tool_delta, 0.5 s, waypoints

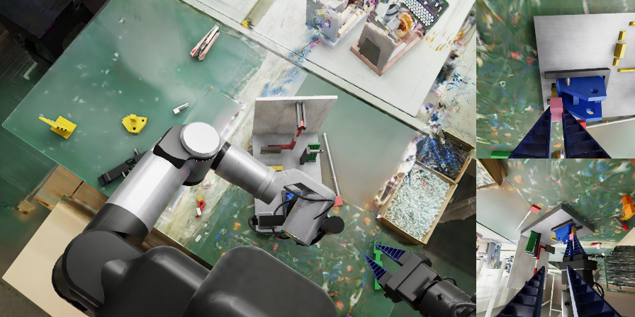R 318 921 37, -41 72 56, -71 13 -69, 33. L 165 1046 127, 3 100 6, -3 -6 100, 16. Camera 1130, 0 96 28, 100 0 0

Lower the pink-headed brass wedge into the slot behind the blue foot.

R436528477530477496501 L465494405541469476484
